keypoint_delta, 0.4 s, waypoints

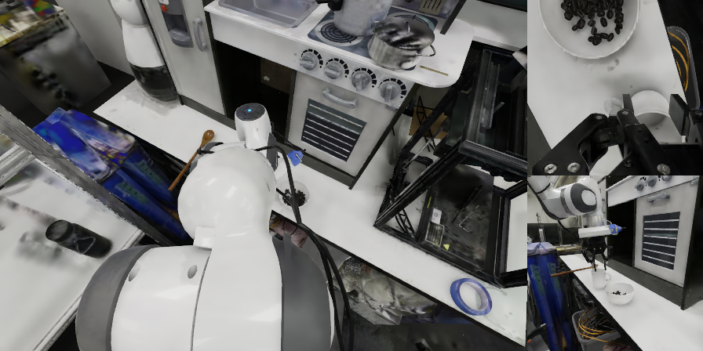R -1 745 433, 9 99 5, -78 10 -61, 39. Camera 857, 0 86 51, 100 0 0

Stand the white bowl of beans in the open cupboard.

R525507457548486479520504524
